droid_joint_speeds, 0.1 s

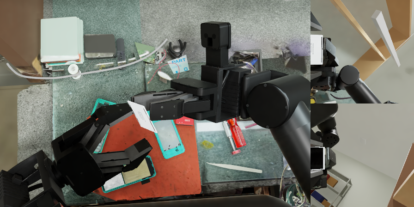R joints -7 -17 22 -93 -58 53 83, 289 10 310, -25 79 57, 41 61 -67, 39. L joints 37 31 -8 -135 -21 -24 -26, 255 30 319, 47 -88 -1, -64 -33 -69, 66. Camera 157 6 898, 23 -1 -97, -6 -100 0

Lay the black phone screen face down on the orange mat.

[0.00, 0.00, 0.00, 0.00, 0.00, 0.00, 0.00, 0.66, -0.04, -0.01, -0.03, 0.02, -0.01, 0.00, 0.00, 0.37]
